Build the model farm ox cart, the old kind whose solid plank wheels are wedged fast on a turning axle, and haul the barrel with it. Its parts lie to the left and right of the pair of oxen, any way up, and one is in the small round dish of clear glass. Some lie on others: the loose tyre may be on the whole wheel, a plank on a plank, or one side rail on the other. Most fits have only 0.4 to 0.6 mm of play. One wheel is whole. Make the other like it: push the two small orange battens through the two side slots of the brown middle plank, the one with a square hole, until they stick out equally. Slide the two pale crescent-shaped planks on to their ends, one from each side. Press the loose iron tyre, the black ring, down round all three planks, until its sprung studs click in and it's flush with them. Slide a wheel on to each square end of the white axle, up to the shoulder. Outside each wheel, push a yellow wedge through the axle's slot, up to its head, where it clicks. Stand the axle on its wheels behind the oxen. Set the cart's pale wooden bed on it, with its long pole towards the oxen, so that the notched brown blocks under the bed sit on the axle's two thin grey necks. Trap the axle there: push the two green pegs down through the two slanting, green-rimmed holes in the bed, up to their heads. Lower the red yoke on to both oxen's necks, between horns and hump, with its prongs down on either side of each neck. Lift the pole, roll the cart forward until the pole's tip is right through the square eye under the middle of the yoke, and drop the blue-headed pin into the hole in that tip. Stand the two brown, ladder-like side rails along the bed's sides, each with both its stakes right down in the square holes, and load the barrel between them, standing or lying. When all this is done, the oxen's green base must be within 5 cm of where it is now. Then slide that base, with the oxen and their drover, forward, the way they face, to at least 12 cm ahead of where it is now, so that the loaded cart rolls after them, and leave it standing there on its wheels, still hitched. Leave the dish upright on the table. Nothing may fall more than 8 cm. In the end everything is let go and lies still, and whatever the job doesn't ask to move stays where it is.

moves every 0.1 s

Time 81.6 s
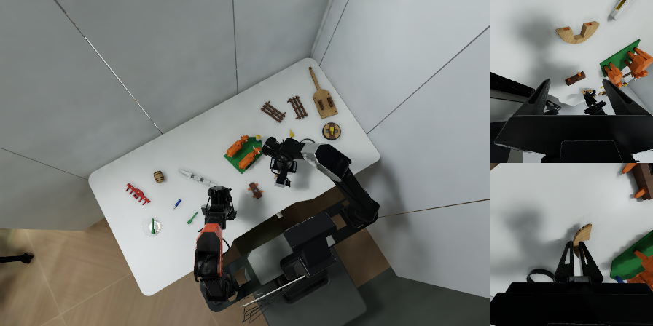C577 R543862319497599485401499516008 L490850287524589538480466592090

R492501495500489500492 L477486491506503509500
R492502495500489500492 L477485491506503509500
R491502494501486500492 L473484488506506512500
R491502495501489500492 L477486489505503509500
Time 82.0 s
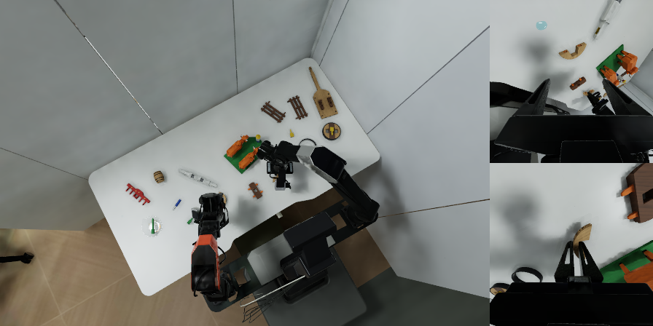C577 R540863317500599485400500498008 L481845282514589543493458590090

R491502495500489500492 L476484490505503510500
R491502495500486500492 L471484487504505514500
R492502495500489500492 L477486490504502510500
R492502494500489500492 L477485489503502510500
